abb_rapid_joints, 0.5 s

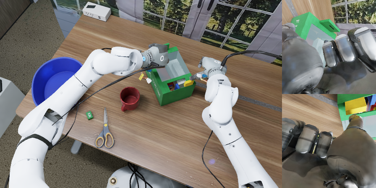R joints -10 -21 -51 -91 -41 -45 41, 699 -18 172, 8 19 -98, -96 28 -3, 57, tips -62 -129 235, -60 -199 236, -23 -142 136, -2 -144 133, 17 -151 126. L joints 12 38 35 -90 89 -48 -25, 697 183 180, 58 50 -64, 70 -71 8, 83, tips -89 118 220, -92 214 220, -45 148 126, -24 150 123, -4 157 116. Camera 111 14 1034, 43 16 -89, 35 -94 0
T_ROB_R: MoveAbsJ [-9.9,-21.4,-51.1,-90.6,-41.4,-44.9,40.8], vmax, fine, tool0;
T_ROB_R: g_MoveTo 57.1;
T_ROB_R: Set_thumb [-62.5,-129.2,235.2];
T_ROB_R: Set_index [-60.4,-198.8,236.5];
T_ROB_R: Set_middle [-23.0,-142.2,136.1];
T_ROB_R: Set_ring [-2.2,-144.1,132.9];
T_ROB_R: Set_little [17.2,-150.5,125.6];
T_ROB_L: MoveAbsJ [11.9,37.7,34.9,-89.7,89.2,-47.7,-25.1], vmax, fine, tool0;
T_ROB_L: g_MoveTo 82.5;
T_ROB_L: Set_thumb [-88.5,118.0,220.4];
T_ROB_L: Set_index [-91.8,214.3,220.5];
T_ROB_L: Set_middle [-44.9,147.8,125.6];
T_ROB_L: Set_ring [-24.0,150.4,123.2];
T_ROB_L: Set_little [-4.4,157.1,115.9];

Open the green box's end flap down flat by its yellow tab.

T_ROB_R: MoveAbsJ [-10.0,-21.3,-50.5,-90.0,-41.3,-45.1,40.2], vmax, fine, tool0;
T_ROB_R: g_MoveTo 56.2;
T_ROB_L: MoveAbsJ [3.3,31.4,40.4,-77.7,95.7,-48.2,-17.9], vmax, fine, tool0;
T_ROB_L: g_MoveTo 84.5;
T_ROB_L: Set_index [-91.7,214.0,220.5];
